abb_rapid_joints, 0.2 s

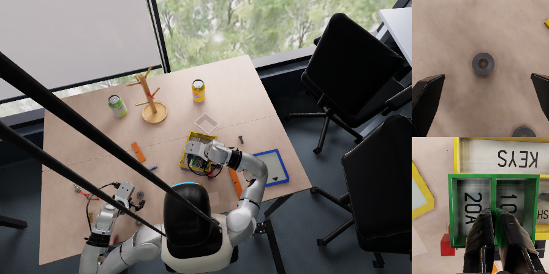R joints -85 -45 53 -8 44 83 38, 304 -46 96, 20 30 -93, 94 -33 9, 4. L joints 30 68 39 -41 -58 63 -22, 186 237 56, 50 -29 -82, -49 -87 1, 81. Camera -87 -39 1041, 46 -3 -89, -11 -99 -2
T_ROB_R: MoveAbsJ [-85.4,-45.5,52.6,-8.3,44.3,83.1,37.6], vmax, fine, tool0;
T_ROB_R: g_MoveTo 3.9;
T_ROB_L: MoveAbsJ [29.7,68.1,39.2,-40.8,-58.3,62.7,-21.6], vmax, fine, tool0;
T_ROB_L: g_MoveTo 81.3;

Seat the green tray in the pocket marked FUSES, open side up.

T_ROB_R: MoveAbsJ [-86.0,-45.7,52.0,-7.9,43.6,82.8,37.6], vmax, fine, tool0;
T_ROB_R: g_MoveTo 0.0;
T_ROB_L: MoveAbsJ [29.8,68.4,38.8,-40.4,-57.8,63.1,-21.0], vmax, fine, tool0;
T_ROB_L: g_MoveTo 81.8;
